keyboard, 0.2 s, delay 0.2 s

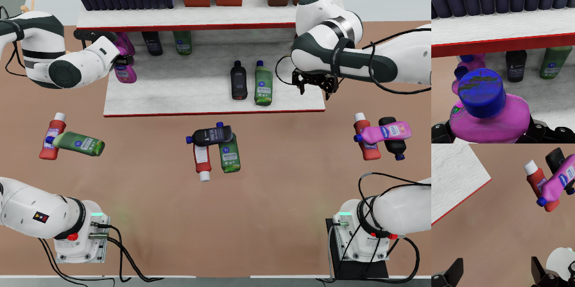R 351 795 491, 32 91 -28, 75 -42 -51, 88. L -365 766 643, 3 68 73, 100 2 -6, 78. Camera 1044, 0 93 36, 100 0 0

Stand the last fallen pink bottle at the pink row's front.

R> d27 f6 s3 e6 x1 L> a16 f22 s1 q1 x39
